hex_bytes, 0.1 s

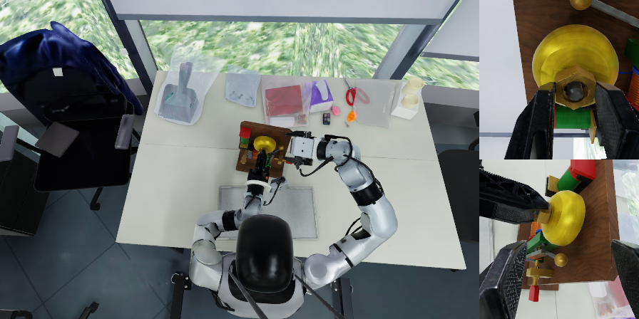R 133 719 367, -70 59 40, 14 -45 88, 59. L 68 791 374, 22 1 98, -1 100 -1, 26. Camera 1038, -1 91 41, 100 1 0

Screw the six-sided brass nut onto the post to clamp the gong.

80080080080080080049D7FF8028057FD7F98DFDCA
